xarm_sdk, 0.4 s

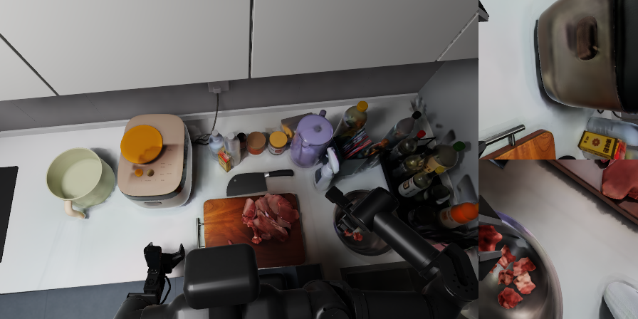R 248 -447 141, 0 0 -100, 60 -80 0, 27. L 256 229 110, 81 -12 -57, -15 -99 -1, 107. Camera 65 -45 1342, 38 -3 -93, -10 -99 -1
right.set_servo_cartesian([248.2, -447.0, 140.9, 179.7, -0.1, 36.7])
right.set_gripper_position(217)
left.set_servo_cartesian([255.8, 229.0, 110.1, -178.9, -55.1, -9.5])
left.set_gripper_position(850)

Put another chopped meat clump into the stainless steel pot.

right.set_servo_cartesian([240.7, -509.9, 137.1, 179.9, 0.0, 36.3])
right.set_gripper_position(200)
